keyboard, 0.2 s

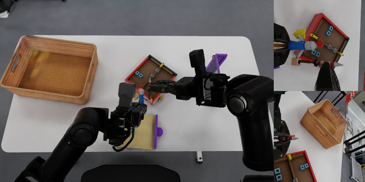R 71 686 310, -76 57 32, 62 48 62, 7. L 30 771 260, 30 78 55, 95 -20 -25, 9. Camera 872, 2 92 39, 100 -2 0

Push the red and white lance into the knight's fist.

R> d1 f7 s5 x7 L> a1 f1 x9
